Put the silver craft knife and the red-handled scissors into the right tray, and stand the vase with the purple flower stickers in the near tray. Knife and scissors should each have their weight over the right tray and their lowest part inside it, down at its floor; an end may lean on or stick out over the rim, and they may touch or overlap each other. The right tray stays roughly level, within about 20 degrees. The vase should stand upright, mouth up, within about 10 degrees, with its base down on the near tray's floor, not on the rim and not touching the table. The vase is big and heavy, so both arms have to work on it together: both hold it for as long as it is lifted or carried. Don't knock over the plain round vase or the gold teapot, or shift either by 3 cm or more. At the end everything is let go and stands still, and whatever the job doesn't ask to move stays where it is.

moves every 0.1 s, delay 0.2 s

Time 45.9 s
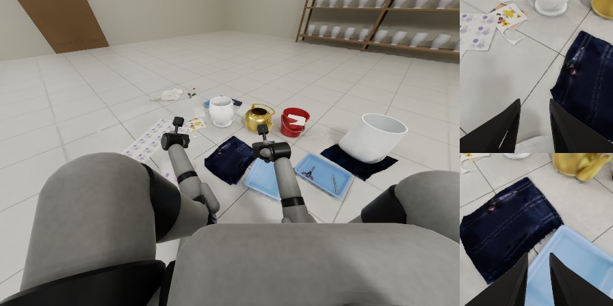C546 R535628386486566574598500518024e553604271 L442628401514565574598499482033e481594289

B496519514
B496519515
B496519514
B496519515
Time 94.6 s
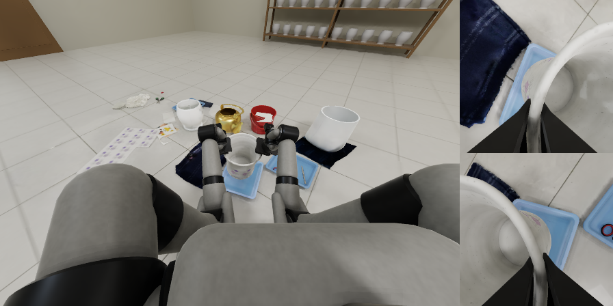C546 R536631383477583551596527500009e543597283 L495631383523583551596472502009e490597283

R506515504492500500491 L507514504493501499491
R502510504495500500491 L504510503496500499491
R503509502 L504509503
R502510501 L502509502
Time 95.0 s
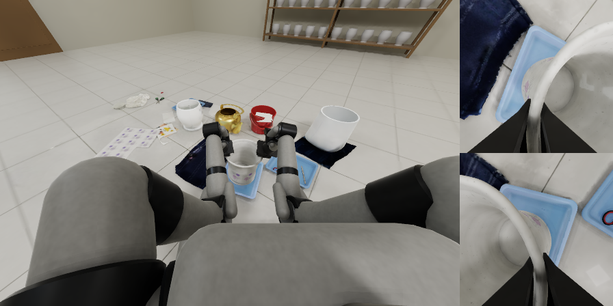C546 R538639383477590537596527496009e544593289 L497639383523590537596473505009e491592289

R501510501 L501508502
R502509500 L502508501
R502508499 L502508500
R502509499 L502508500
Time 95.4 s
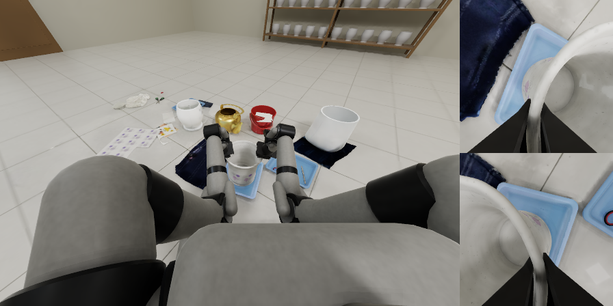C546 R538642384477590537596527495009e545592290 L497642384523590537596473506009e491591290

R502510498 L502509499
R502511497 L502510498
R502509497 L502507499
R502507497 L502505499
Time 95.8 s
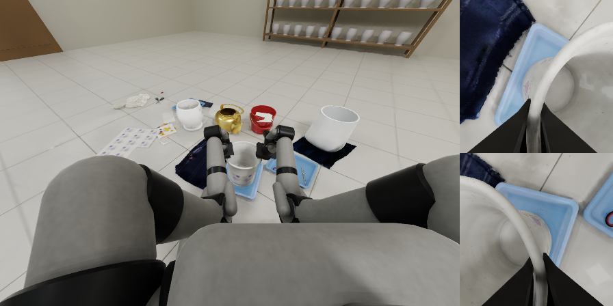C546 R538643384477590537596527495009e545592290 L497643384522590537596473506009e491591290

R502506497 L502504499
R503506498 L502504499
R503506498 L502504499
R503505497 L503504499
R503504498 L503503499
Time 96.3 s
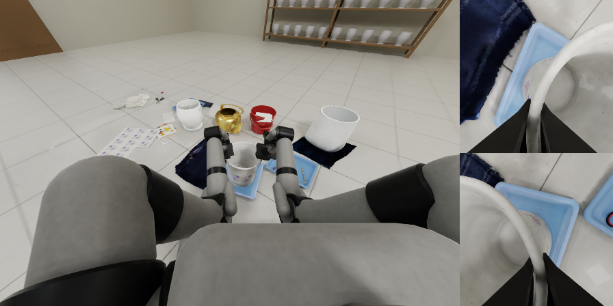C546 R538644384476590537596527495009e545592290 L497644384522590537596474506009e491592290

R503504498 L502502500
R502503498
R502503498
R502502499
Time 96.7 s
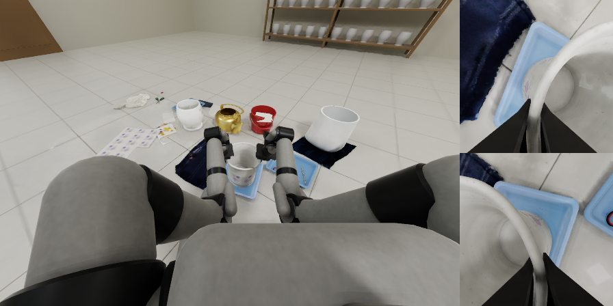C546 R538645384476590537596527495009e545592290 L497645384523590537596473506009e491592290

R502502499
R501502499
R501502499
R501502499
R501502499
R501502499
R501502499
R501502499
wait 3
R501502499500500500540 L500500500500500500540
R501501499500500500540 L501500500500500500540
R501502499500500499533 L497501499500500502533
R503502499500500499513 L494502499500500503513
R503502499 L494503498
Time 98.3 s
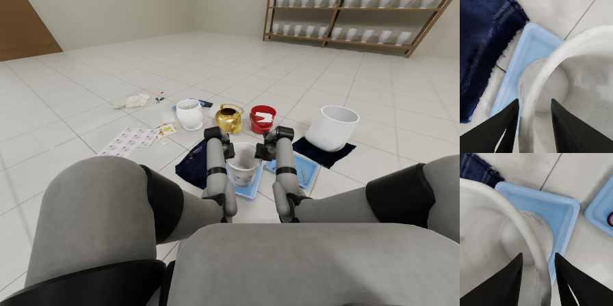C546 R538644384476590537596528495041e544592290 L499644384526589538595470505042e491592290

R504502499 L494504498
R502502499 L495503498
R502501499 L497502499
R505489496503500500500 L495488496502500501500
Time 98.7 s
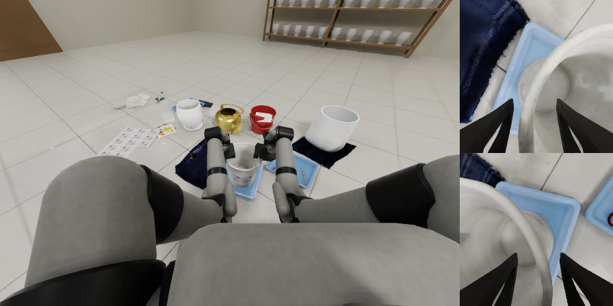C546 R538644384476590537596528495048e545592290 L499644384526589537595471505049e491592289

R507475493506499500500 L493475492506500500500
R507470490507499500500 L492469490507501499500
R506473488507499501500 L493474487506501499500
R517477487507500502500 L482477487506500498500
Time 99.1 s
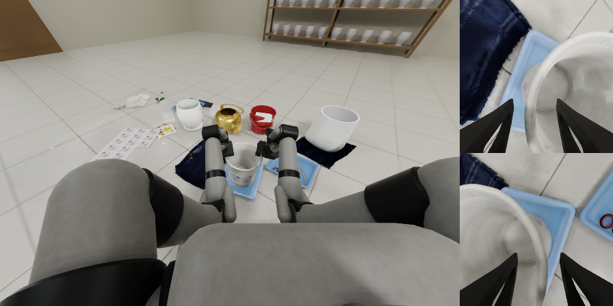C546 R540637383476587542596527497048e546595287 L496637383524587543596472503049e490595286

R529480487507501503500 L474478488507499496500
R529488489505501502500 L473486490506499497500
R526496492502502500500 L475496491503499499500
R516498494501501501500 L486498493501500498500
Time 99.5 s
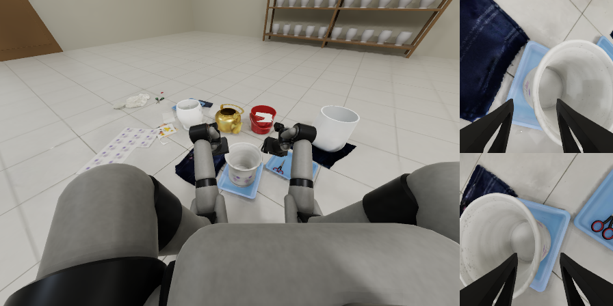C546 R547626379472581552595532501048e551600281 L490626379527581552595469500049e485599280

R512497496 L489496496501500498500
R512499497501501499500 L489497497
R510499497 L491496498501499499500
R509498498501501500500 L491496498
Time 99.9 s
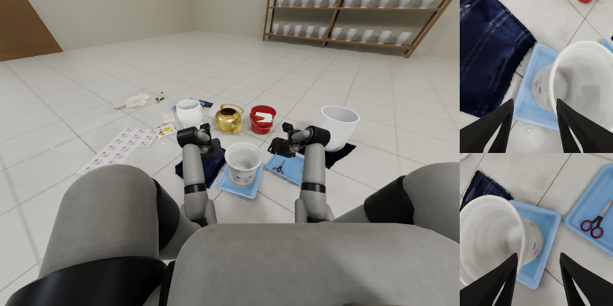C546 R552624377472579554594533501048e557601278 L484625377528579554594467499049e479601278

R509498498501501501500 L492497498501499499500
R507499497 L492498497501500499500
R505499498501500501500 L493498498
R504500499 L497499499
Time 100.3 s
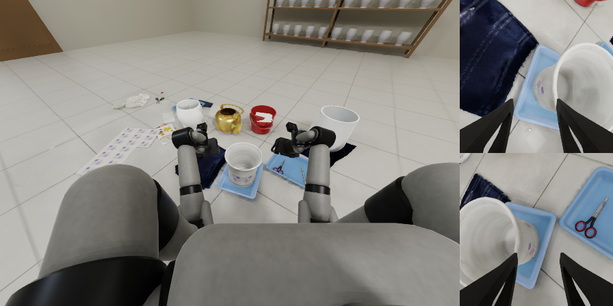C546 R556623377472578556594533500048e559602277 L481624376528578556594467500049e477602277

R503501499
R502501499
hold
hold
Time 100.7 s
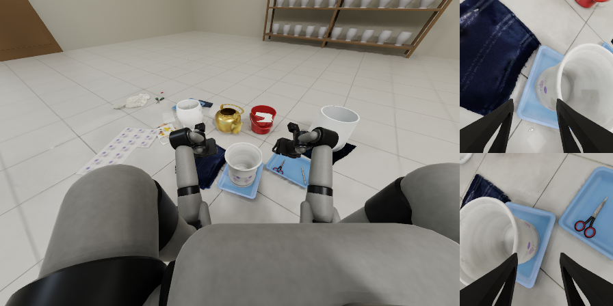C546 R557623376472578556594534500048e560602277 L479623376527578556594467500049e476602276

hold
hold
hold
hold
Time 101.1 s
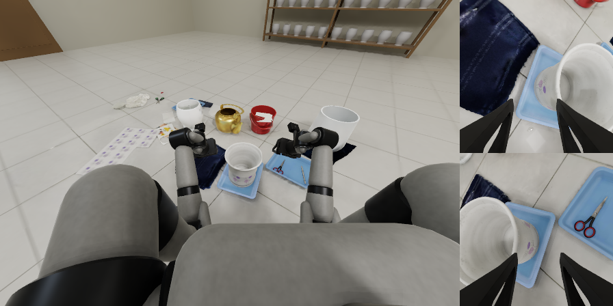C546 R557623376472578556594534500048e560602277 L479623376528578556594466500049e476602276

hold
hold
hold
hold
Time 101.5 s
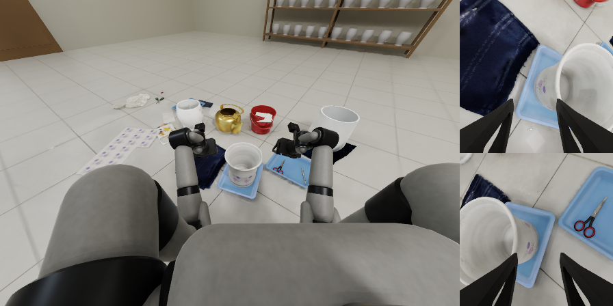C546 R557623376472578556594534500048e560602277 L479623376528578556594466500049e476602276

hold
hold
hold
hold
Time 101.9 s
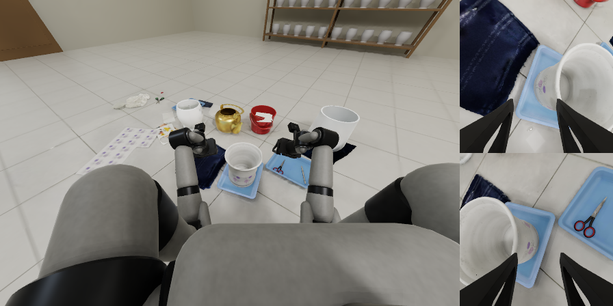C546 R557623376472578556594534500048e560602277 L479623376528578556594466500049e476602276

hold
hold
hold
hold
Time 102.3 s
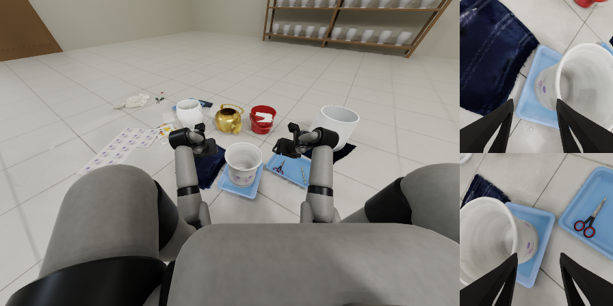C546 R557623376472578556594534500048e560602277 L479623376528578556594466500049e476602276

done
